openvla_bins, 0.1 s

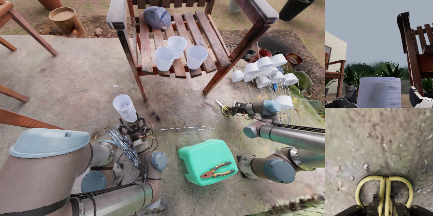R 564 19 899, -27 10 96, -74 61 -27, 20. L -197 40 605, -39 -92 2, 90 -38 20, 88. Camera 844, 3 -38 -93

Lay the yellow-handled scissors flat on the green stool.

128 127 125 128 128 128 0 128 128 128 128 128 128 255
